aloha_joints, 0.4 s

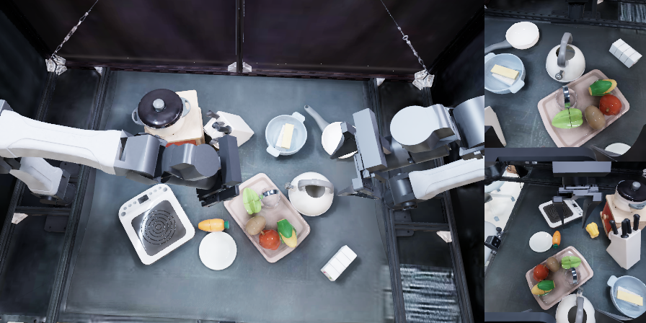R joints 3 58 80 -63 1 1, -24 -222 292, -6 75 -66, 100 9 1, 74. L joints -3 98 84 -30 -8 -9, -18 6 174, 9 -72 -69, -99 -13 0, 53. Camera -236 -22 917, 35 -1 -94, 1 -100 1
[-0.046, 1.712, 1.468, -0.530, -0.146, -0.149, 0.72, 0.057, 1.005, 1.393, -1.107, 0.023, 0.014, 1.00]

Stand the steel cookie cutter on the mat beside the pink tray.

[-0.059, 1.928, 1.607, -0.503, -0.221, -0.224, 0.62, 0.074, 0.995, 1.382, -1.123, 0.047, 0.029, 1.00]
